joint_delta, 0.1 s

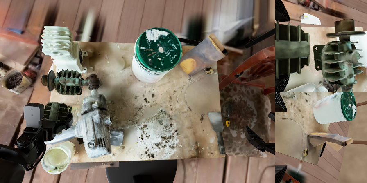R joints -98 -138 121 -153 -59 27 8, 292 -309 255, 71 34 -61, 43 -90 0, 105. L joints -17 99 -68 -115 88 2 13, 333 451 73, 54 -7 -84, -12 -99 1, 105. Camera 288 199 859, 17 -12 -98, -1 -99 12

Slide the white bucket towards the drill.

R500500500500500500500499 L503502497503503504499500
